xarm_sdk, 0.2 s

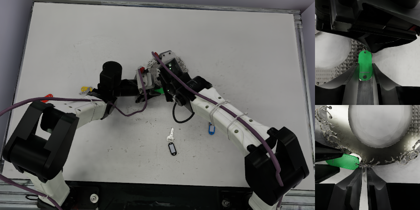R 380 -26 30, 42 20 -89, 40 -92 -2, 6. L 382 20 38, 17 -95 -28, -98 -18 3, 21. Camera 158 17 767, 22 0 -97, 4 -100 1
right.set_servo_cartesian([380.4, -26.5, 29.9, -179.0, -27.7, 23.3])
right.set_gripper_position(60)
left.set_servo_cartesian([381.7, 20.3, 38.0, 173.6, -73.6, -73.3])
left.set_gripper_position(201)

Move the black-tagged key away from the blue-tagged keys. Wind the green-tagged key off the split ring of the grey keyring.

right.set_servo_cartesian([381.1, -24.7, 40.3, -179.9, -35.6, 23.7])
right.set_gripper_position(0)
left.set_servo_cartesian([377.8, 27.4, 46.8, 176.6, -74.0, -76.2])
left.set_gripper_position(0)
